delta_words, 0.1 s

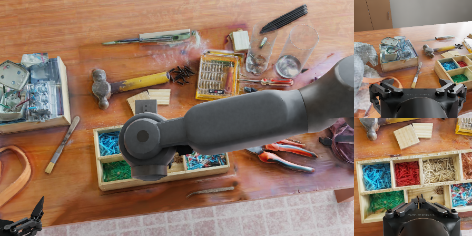R -55 937 245, -1 99 14, 100 1 4, 3. L -314 828 156, 12 57 81, 99 -1 -13, 102. Camera 986, 0 93 36, 100 0 0

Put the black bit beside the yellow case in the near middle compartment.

R right 1 down 19 away 1 tipaway 0 close 3
